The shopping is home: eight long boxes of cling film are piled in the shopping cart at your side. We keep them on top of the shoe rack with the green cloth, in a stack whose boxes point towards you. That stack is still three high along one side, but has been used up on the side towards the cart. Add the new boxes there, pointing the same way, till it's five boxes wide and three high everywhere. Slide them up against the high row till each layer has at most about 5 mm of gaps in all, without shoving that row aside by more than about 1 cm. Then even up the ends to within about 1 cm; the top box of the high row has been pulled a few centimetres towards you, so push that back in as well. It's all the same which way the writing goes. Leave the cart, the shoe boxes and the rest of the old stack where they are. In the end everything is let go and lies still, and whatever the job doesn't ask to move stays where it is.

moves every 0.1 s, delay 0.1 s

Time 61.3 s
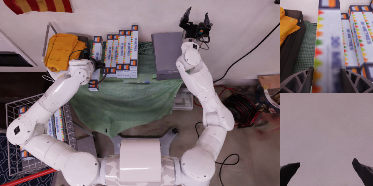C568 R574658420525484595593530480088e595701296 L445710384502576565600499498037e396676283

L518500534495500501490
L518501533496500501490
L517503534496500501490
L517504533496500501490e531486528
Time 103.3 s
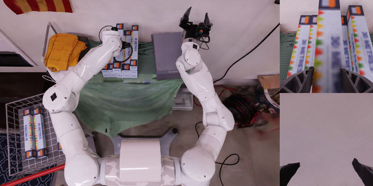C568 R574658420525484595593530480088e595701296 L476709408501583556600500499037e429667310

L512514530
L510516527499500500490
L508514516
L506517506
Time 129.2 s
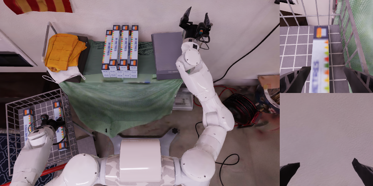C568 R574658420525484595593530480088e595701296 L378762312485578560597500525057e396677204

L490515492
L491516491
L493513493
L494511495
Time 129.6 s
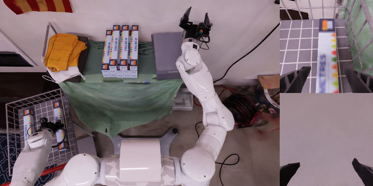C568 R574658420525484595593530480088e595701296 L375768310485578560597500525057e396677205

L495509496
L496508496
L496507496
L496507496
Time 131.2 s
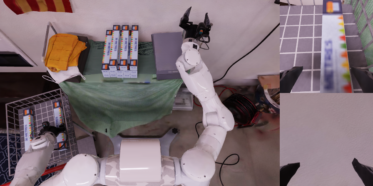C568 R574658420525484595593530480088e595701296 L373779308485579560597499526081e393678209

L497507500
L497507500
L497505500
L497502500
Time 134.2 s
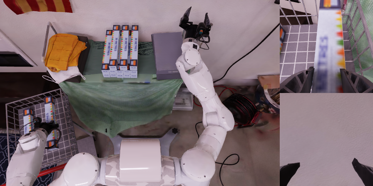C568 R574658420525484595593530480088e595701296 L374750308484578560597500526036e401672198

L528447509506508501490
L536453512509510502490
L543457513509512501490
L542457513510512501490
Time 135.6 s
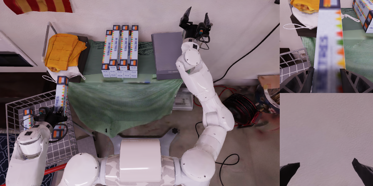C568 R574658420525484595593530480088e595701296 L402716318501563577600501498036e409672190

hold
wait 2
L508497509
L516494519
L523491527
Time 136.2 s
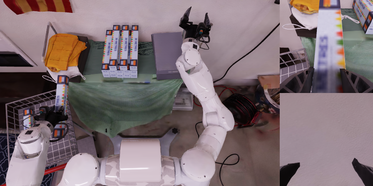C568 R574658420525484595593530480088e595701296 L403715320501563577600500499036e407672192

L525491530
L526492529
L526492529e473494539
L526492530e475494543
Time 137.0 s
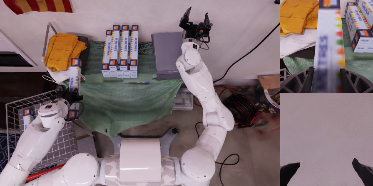C568 R574658420525484595593530480088e595701296 L421709344501564577600499499036e387673225

L522496532498502501490
L521496532497501501490
L521497532497501501490
L521497533497501500490
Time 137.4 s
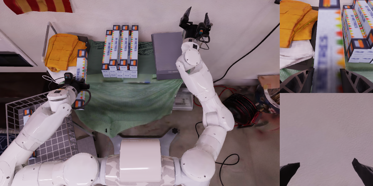C568 R574658420525484595593530480088e595701296 L427708355501566575600500499037e384673243

L519497534496501500490
L518496534497501501490
L518496534497501501490
L517498534496501501490
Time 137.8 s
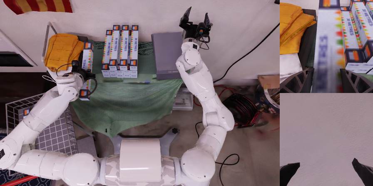C568 R574658420525484595593530480088e595701296 L435707370502571571600499499037e387674264

L516498535495500501490
L516498535495500501490
L516498536495500500490
L515499534495500500490
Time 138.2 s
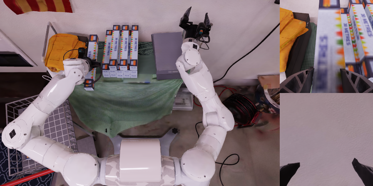C568 R574658420525484595593530480088e595701296 L440707384501576565600499499037e394673280

L514499534495500501490
L514500535495500501490
L514500535495500501490e530485533
L515503534496501501490e531485529
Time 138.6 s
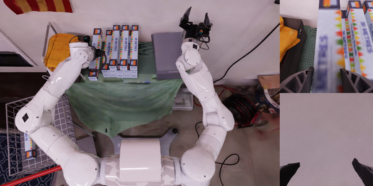C568 R574658420525484595593530480088e595701296 L444708397501581559600499500037e404671294

L514502535497501501490
L513505534497500500490
L513511532
L513517531
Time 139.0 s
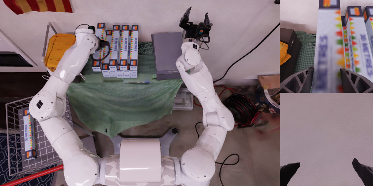C568 R574658420525484595593530480088e595701296 L447709410500582557600499500037e415668303

L511520527498501501490e535494518
L509514517e525490512
L504509508
L503513503
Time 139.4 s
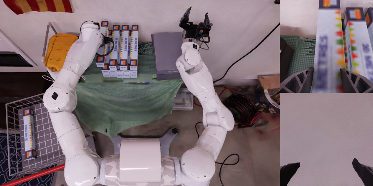C568 R574658420525484595593530480088e595701296 L450715419500583556600500500037e425667309

L503519500
L503518500
L504514500e503496501
L503511500e503493501
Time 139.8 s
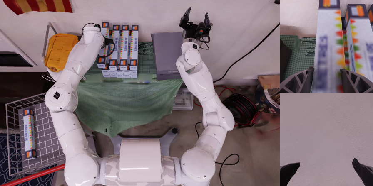C568 R574658420525484595593530480088e595701296 L451722419501583555600499500037e426668310

L500506500
L502505501
L503508500
L503510499
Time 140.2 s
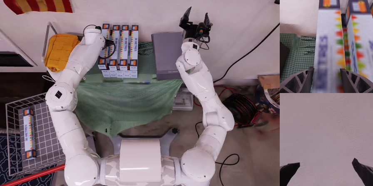C568 R574658420525484595593530480088e595701296 L450723420500583556600500500037e426667310

L502507499
L503504499e502496501
L503502499e502495500
hold
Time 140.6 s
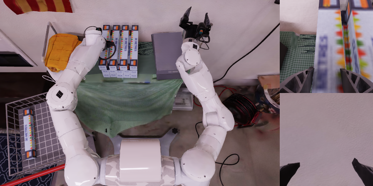C568 R574658420525484595593530480088e595701296 L450725420500583556600500500037e427667310

L502500500
L502500500
L502500500
L502500499
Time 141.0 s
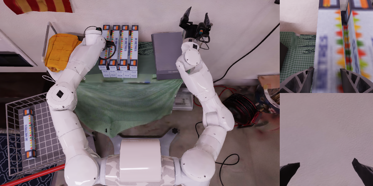C568 R574658420525484595593530480088e595701296 L450725420500583556600500500037e427667310

L502500499
L502500499
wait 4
L500501500500500500521
L500500500500500500521
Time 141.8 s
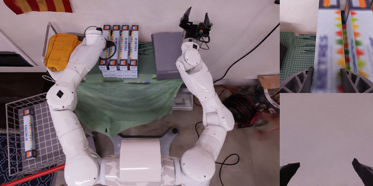C568 R574658420525484595593530480088e595701296 L451725420501583556600500499039e427667310

L500500500500500500518
hold
hold
hold
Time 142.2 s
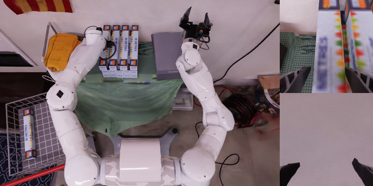C568 R574658420525484595593530480088e595701296 L451725420501583556600500499057e426667310

hold
L499498501500496493500
L498495502501493486500
L494496506501489484500
L494500508500488484500
L500502509499488484500
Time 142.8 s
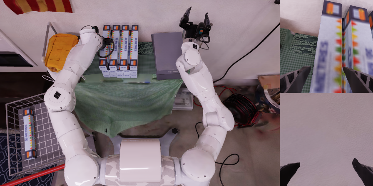C568 R574658420525484595593530480088e595701296 L451722422512581558597478511057e425668309

L505502508499489484500
L512503505499494491500
L514504501499498498500
L527503499
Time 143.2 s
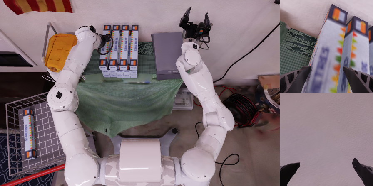C568 R574658420525484595593530480088e595701296 L454722424516579559591465522057e428670310

L537503498
L544503497
L528503497
L513503498
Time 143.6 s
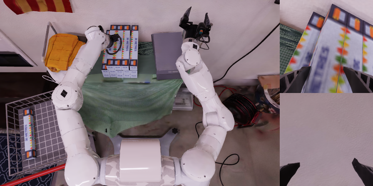C568 R574658420525484595593530480088e595701296 L465722424516579559591465522057e431670312

L496491499500504504500
L488479499500507509500
L491462487501509513500
L498456473501510515500e479467487
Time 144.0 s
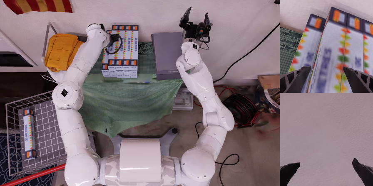C568 R574658420525484595593530480088e595701296 L463716421512582557596476514057e431666311

L500471480501506509500e484476490
L496487496502501503500
L496500500
L498501500
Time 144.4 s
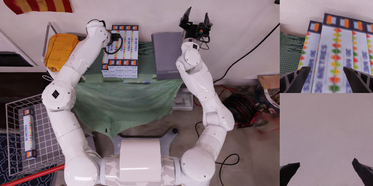C568 R574658420525484595593530480088e595701296 L464708417509582557598484508057e427660309

L498501500
L498500500
hold
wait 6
L498501498500500500523
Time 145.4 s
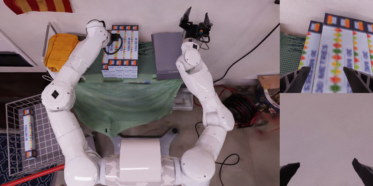C568 R574658420525484595593530480088e595701296 L463708417509582557598484508057e426660308

L497501496500500500523
L491502484502501501513
L485502472503501502500
L480503467503501503500
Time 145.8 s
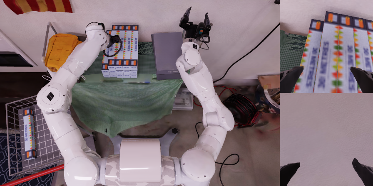C568 R574658420525484595593530480088e595701296 L461709410508580559599485507079e419660304

L480502468504501503500
L481502467504501502500
L481503467503501502500
L480503468503501503500
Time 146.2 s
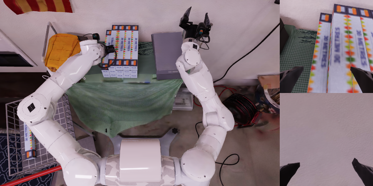C568 R574658420525484595593530480088e595701296 L455710399506578563599488505079e406661295

L481502468504501503500
L482502468504501502500
L482503467504501502500
L481503467504501502500
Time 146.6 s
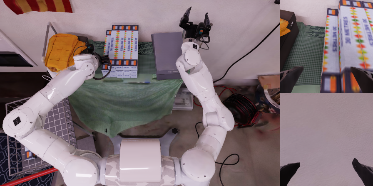C568 R574658420525484595593530480088e595701296 L448711385504574568600493502079e395664281

L481503467503501502500
L480503468503500502500
L479504468503500502500
L480505469503500502500
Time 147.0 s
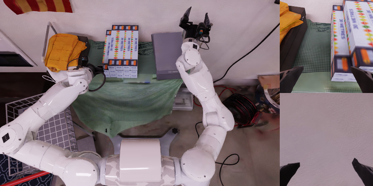C568 R574658420525484595593530480088e595701296 L441712374503571571600496500079e389667269

L479506470
L478507471502500501500
L477507472
L477510472
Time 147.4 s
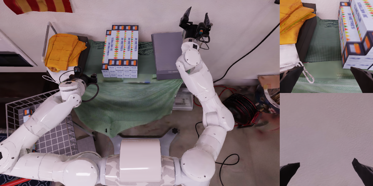C568 R574658420525484595593530480088e595701296 L433714362501568573600499500079e384673253

L475512474500499500500
L474513475
L474514476499498500500
L471515478499497499500
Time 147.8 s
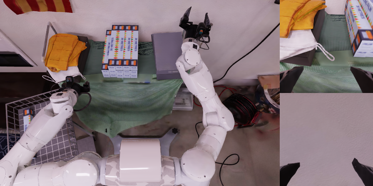C568 R574658420525484595593530480088e595701296 L423718352499567574600500501079e384678237

L472516479
L471517480498497499500
L471517480497496499500
L471517481497497499500
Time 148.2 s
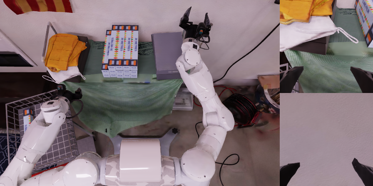C568 R574658420525484595593530480088e595701296 L410724344497569573600500505079e388682223

L470517481498497499500
L469518481498497499500
L470517481497497499500e508492480
L470517481497497499500e507489482
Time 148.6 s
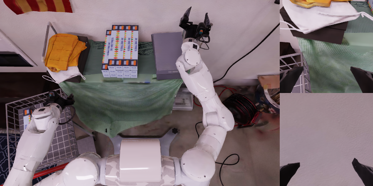C568 R574658420525484595593530480088e595701296 L399729337495570571600499508079e391683214

L469518481497497500500
L469518481497496499500
L470516481497497499500
L470516481498497499500
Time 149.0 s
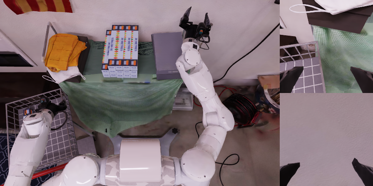C568 R574658420525484595593530480088e595701296 L388735331493572569599499511079e394681209

L470516481498497499500
L470517480497497499500e504488492
L470517480497497500500e503488494
L470517480497497500500
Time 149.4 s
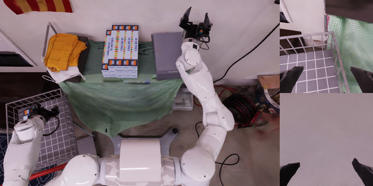C568 R574658420525484595593530480088e595701296 L375741323490574567599500515079e396678205

L471517481498497499500
L470517481498497499500
L471516481497497499500
L471516481497497500500
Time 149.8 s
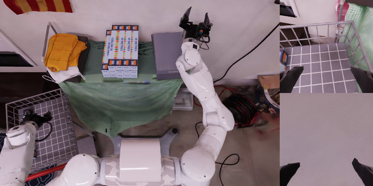C568 R574658420525484595593530480088e595701296 L365746317488575565598499519079e396676204

L470516481498498500500
L472516481497498499500
L471516482497497499500
L472516483498498499500
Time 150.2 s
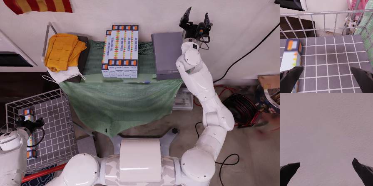C568 R574658420525484595593530480088e595701296 L351753309485577562597500523079e396675204

L472516482498498499500
L473519483498498500500
L475522485498498500500
L479521486
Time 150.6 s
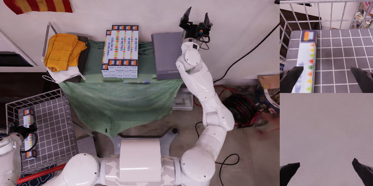C568 R574658420525484595593530480088e595701296 L341759303483578561596500526079e395675206

L487512493e494497510
L491512496e494498510
L494516495
L494516494
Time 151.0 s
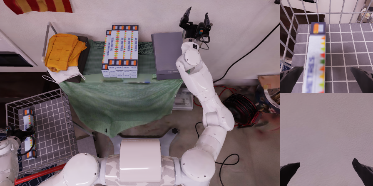C568 R574658420525484595593530480088e595701296 L335766299483578560596500527079e392676210

L495512498
L497509500
L498507500
L498506500
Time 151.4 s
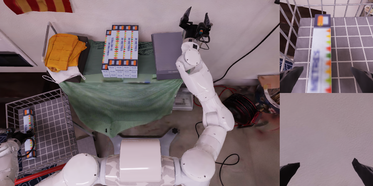C568 R574658420525484595593530480088e595701296 L333769298483578560596500527079e391676212

L498506499
L498506499
L498506500
L500504501
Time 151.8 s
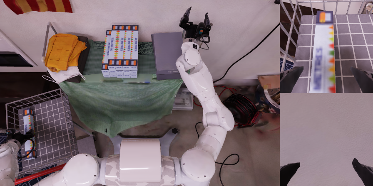C568 R574658420525484595593530480088e595701296 L331772297483578560596500527079e391677213

L501501502
L501500502
L502500502
L502500501
L502499501
L502500501
L502500501
L502500501
L502500501
L502500501
hold
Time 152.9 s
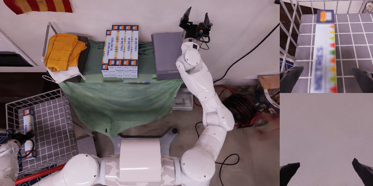C568 R574658420525484595593530480088e595701296 L331772297483578560596500527079e390678214

hold
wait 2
L500507500
L500513500499500500500
L500514499
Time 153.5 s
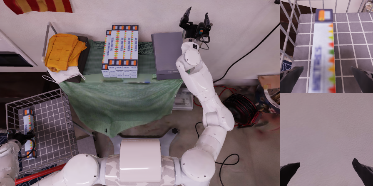C568 R574658420525484595593530480088e595701296 L332774297484579560596500527079e390678215

L499511501
L497509500
L497508500
L497507499
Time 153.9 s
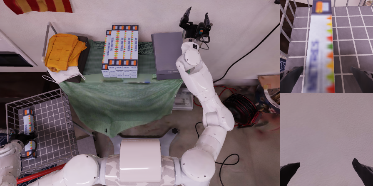C568 R574658420525484595593530480088e595701296 L332779297485579559597499526079e389679217

L497507499
L497507500
L497504500
L497501500
